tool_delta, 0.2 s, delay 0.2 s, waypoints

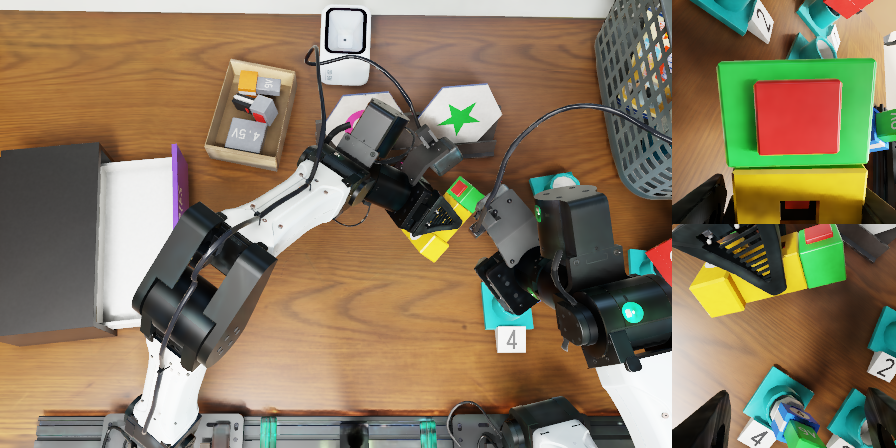R 228 686 203, -11 87 49, 78 -23 58, 61. L 175 781 287, 84 51 -18, 24 -64 -73, 51. Camera 900, 2 94 33, 100 -2 0

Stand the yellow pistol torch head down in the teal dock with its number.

R512469486508509455501 L493531470501483473460
